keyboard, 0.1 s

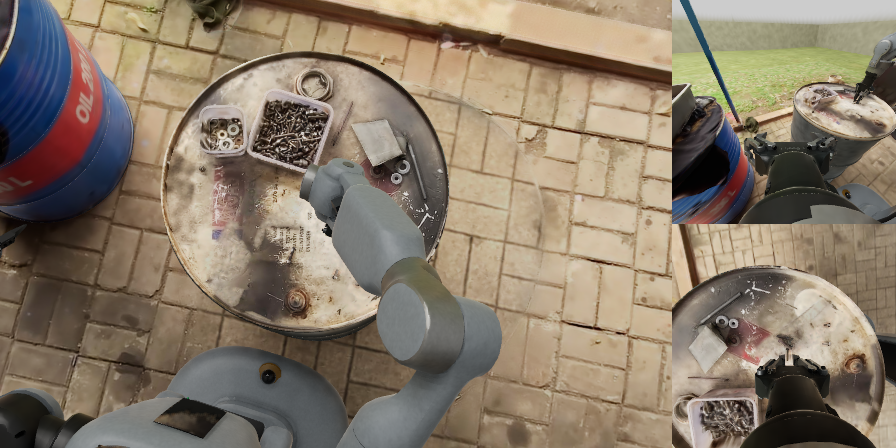R 1 1308 253, 0 100 0, -34 0 -94, 17. L -585 1142 255, 52 57 63, 77 -1 -63, 102. Camera 1327, 0 98 19, 100 0 0

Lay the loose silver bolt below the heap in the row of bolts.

R> f2 x1
